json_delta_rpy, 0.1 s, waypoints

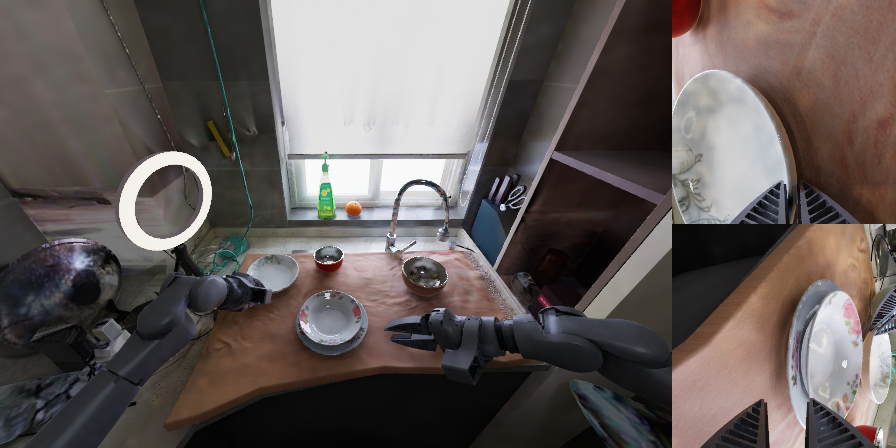R 424 -119 76, 41 71 -57, 29 49 82, 27. L 601 268 28, 66 -11 -75, -74 12 -67, 7. Base. Camera 51 25 650, 84 0 -55, 0 -100 0

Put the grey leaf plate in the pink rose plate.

{"right": {"position": {"x": -0.1, "y": 0.1, "z": -0.7}, "rotation": {"roll": -0.2, "pitch": 0.3, "yaw": -0.1}}, "left": {"position": {"x": -0.7, "y": 0.1, "z": 0.0}, "rotation": {"roll": 0.0, "pitch": 0.0, "yaw": 0.2}, "grip": 0.00}, "base": {"forward": -0.1, "left": 0.1, "turn_left": 0.0}}
